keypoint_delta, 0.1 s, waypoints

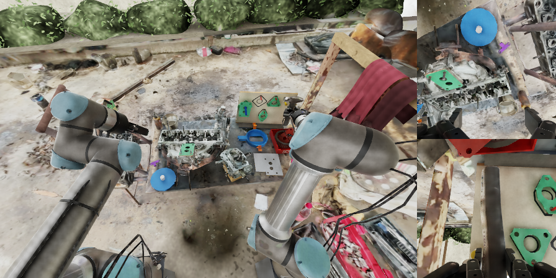R 465 692 786, 9 34 94, -100 4 8, 34. L -301 548 500, 18 85 50, -94 0 34, 82. Camera 924, -1 77 63, 100 2 0

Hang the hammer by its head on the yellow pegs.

R501512508466499503533497497 L501499501495502499503501497
